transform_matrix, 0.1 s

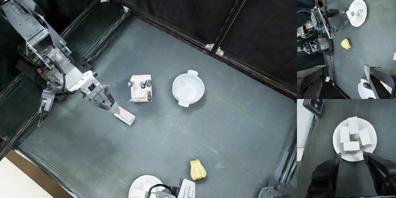R -172 -118 54, -27 53 -80, 95 30 -12, 45. L -43 125 243, -12 -78 -61, 9 61 -79, 59. Camera -111 -33 706, 29 19 -94, 56 -83 0
right matrix: -0.178 0.946 -0.270 -0.172 0.794 0.300 0.529 -0.118 0.581 -0.120 -0.805 0.054; gripper: 0.045
left matrix: -0.989 0.085 -0.117 -0.043 0.145 0.606 -0.782 0.125 0.004 -0.791 -0.612 0.243; gripper: 0.059

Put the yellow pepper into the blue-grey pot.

right matrix: -0.033 0.972 -0.231 -0.143 0.854 0.148 0.498 -0.145 0.519 -0.181 -0.836 0.075; gripper: 0.068
left matrix: -0.989 0.085 -0.118 -0.043 0.145 0.605 -0.783 0.125 0.004 -0.792 -0.611 0.243; gripper: 0.060
